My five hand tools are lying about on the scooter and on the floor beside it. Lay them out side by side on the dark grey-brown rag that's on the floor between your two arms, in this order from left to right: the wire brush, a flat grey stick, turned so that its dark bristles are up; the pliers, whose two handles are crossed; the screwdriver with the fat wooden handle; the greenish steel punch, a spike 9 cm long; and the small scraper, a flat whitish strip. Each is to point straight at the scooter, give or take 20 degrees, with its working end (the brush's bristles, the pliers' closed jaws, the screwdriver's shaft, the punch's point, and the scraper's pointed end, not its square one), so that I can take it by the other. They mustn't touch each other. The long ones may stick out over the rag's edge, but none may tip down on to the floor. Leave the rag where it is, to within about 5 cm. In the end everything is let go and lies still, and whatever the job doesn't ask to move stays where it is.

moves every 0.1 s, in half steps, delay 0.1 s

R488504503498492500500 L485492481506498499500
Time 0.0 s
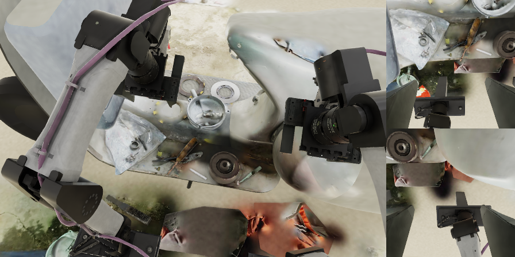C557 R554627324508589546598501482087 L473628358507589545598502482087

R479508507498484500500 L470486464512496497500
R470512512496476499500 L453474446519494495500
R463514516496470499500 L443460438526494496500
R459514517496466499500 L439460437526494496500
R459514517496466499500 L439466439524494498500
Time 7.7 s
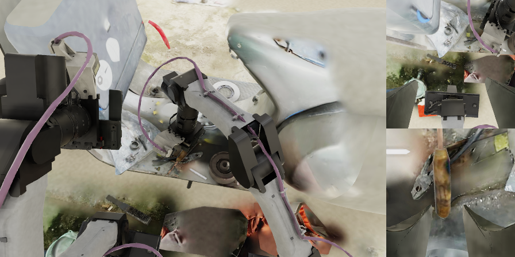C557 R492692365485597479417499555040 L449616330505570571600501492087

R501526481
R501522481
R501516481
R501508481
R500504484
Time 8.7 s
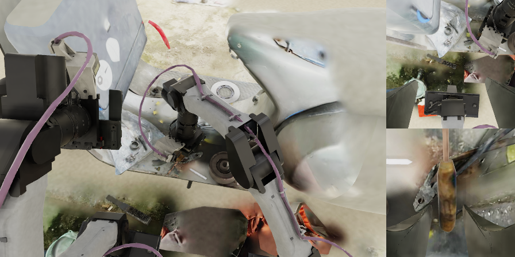C557 R492696363487596476417503555040 L449616330505570571600501492087

R499492502
R500492502
R500492502
R500492502
R500490502
R500490502
R500492502
R500492502
R500496502
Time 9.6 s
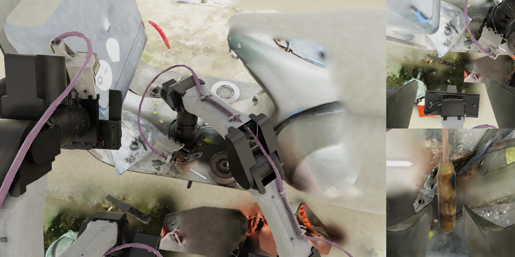C557 R492695363487596477417502556040 L449616330505570571600501492087

hold
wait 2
R500504500500500500492
R500508502500500500492
R500508500500500500463
R502508500500500500467
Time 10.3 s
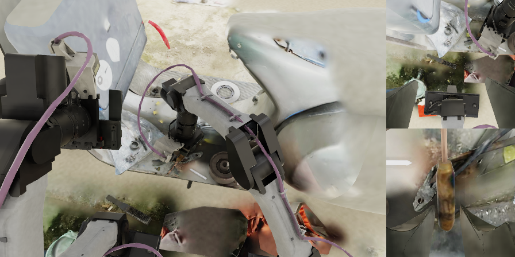C557 R492696363486596477417501556022 L449616330505570571600501492087

R502506500500500500479
R502506500500500500479
R502508500498500499479
R499492494
R495476489
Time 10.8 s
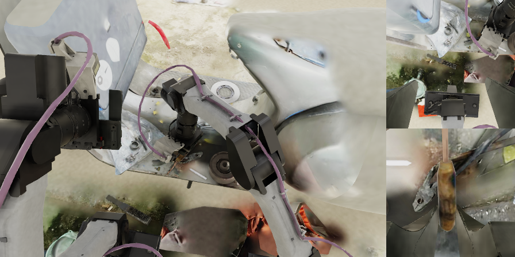C557 R492695362487596477417502556022 L449616330505570571600501492087

R485448481
R472420478
R472430488507502504490
R479450497508502506490
R491472504505502505490
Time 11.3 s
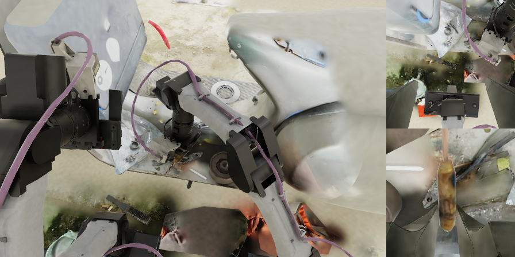C557 R490687358488596476416503555022 L449616330505570571600501492087

R493484506
R495484505
R493484506
R495488503
R497492503
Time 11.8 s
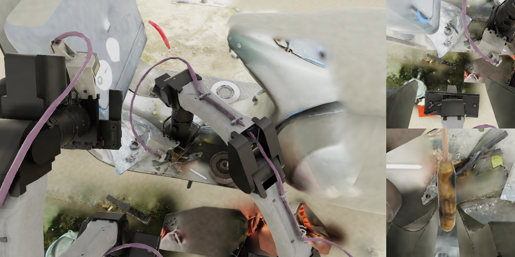C557 R489686359487596477417501555022 L449616330505570571600501492087

hold
hold
hold
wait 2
R500492492500506500490
R503484487500510500490
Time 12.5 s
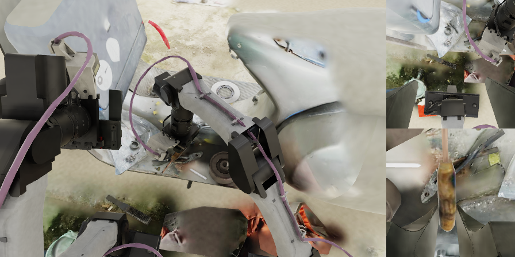C557 R489685359486596478417501556022 L449616330505570571600501492087

R504484468500520502490
R506490449500528500490
R507502428498538500490
R510514417496546499490
R515524412495552497490
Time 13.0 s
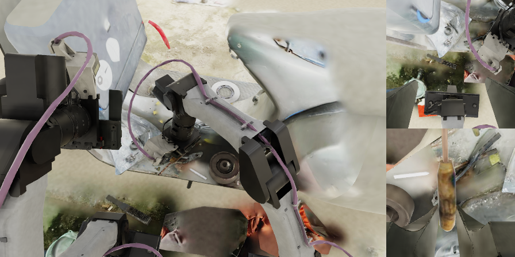C557 R490682351481597484428497569022 L449616330505570571600501492087

R519528411493556496490
R522534414493558496490
R525540418494560493490
R528544421494560493490
R532548424496560491490
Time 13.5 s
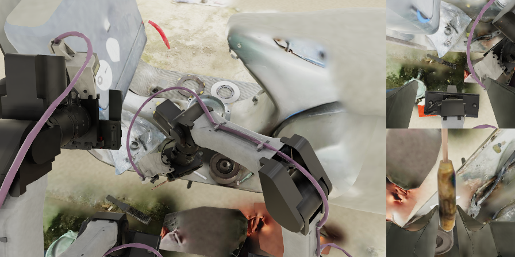C557 R491686336475596491454496589022 L449616330505570571600501492087

R536552429498560490490
R537556435498560490490
R538560439498560490490
R539564443500560490490
R542568444500560490490
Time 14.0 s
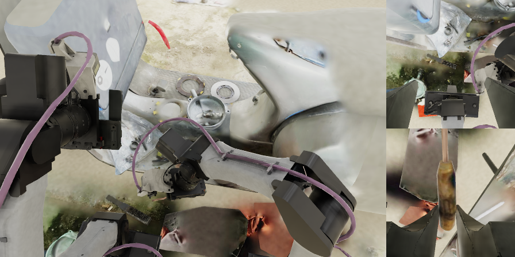C557 R494695323473596500487496599022 L449616330505570571600501492087

R542570446500562492490
R543572450501562489490
R544572452501562489490
R542574454503560489490
R543574458503560489490
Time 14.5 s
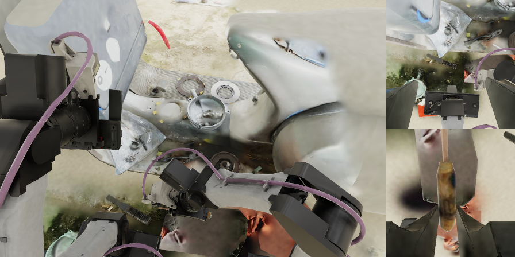C557 R498707313476597509521496598022 L449616330505570571600501492087

R544576460503560489490
R547582464503562487490
R550588463500562484490
R555592464499562482490
R552588468499562482490
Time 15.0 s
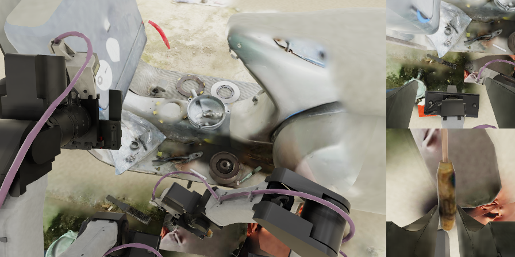C557 R500719307481597518553495585022 L449616330505570571600501492087

R551586473499560482490
R550582479499560482490
R549580482502560483490
R548574486500558484490
R547570488500558485490
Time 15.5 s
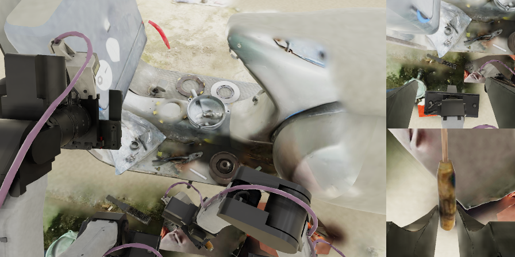C557 R503732303493598520579493562022 L449616330505570571600501492087

R543562498500558485490
R536554505501558487490
R530544513502558491490
R530538519502558493490
R530530521502558493490
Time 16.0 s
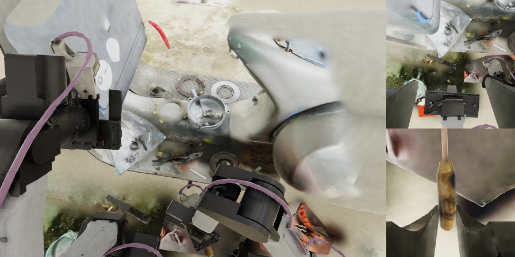C557 R506739303503599517596493529022 L449616330505570571600501492087

R530526521503556495490
R530520521503554495490
R534520520500552494490
R533524516500546494490
R532526513500538494490
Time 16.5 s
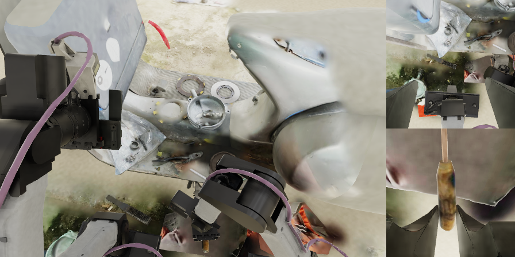C557 R506740308504599516600496499022 L449616330505570571600501492087

R534536504500526490490
R532542502500516490490
R529546501500508490490
R529542501500506492490
R529538501500504492490
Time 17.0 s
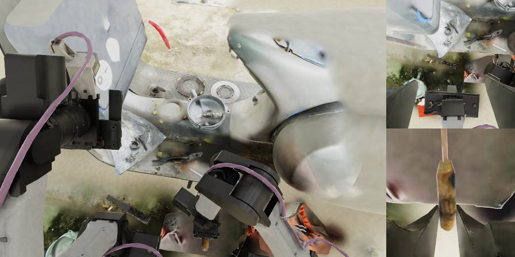C557 R507744309506599515599496489022 L449616330505570571600501492087

R529536499500504490490
R528536497500502490490
R528536497500502492490
R530530497500502492490
R532526494500502490490
